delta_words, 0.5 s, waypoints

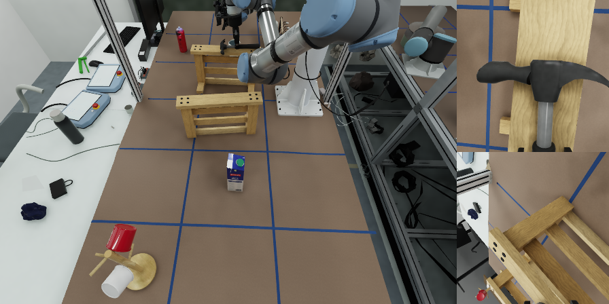R -54 711 1461, -27 54 -80, 69 69 23, 43. L 42 741 1294, 11 99 -9, -1 9 100, 44. Camera 1011, -1 81 58, 100 1 0

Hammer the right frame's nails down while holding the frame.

R up 1 tipaway 0 open 1 L up 50 tipaway 0 open 2
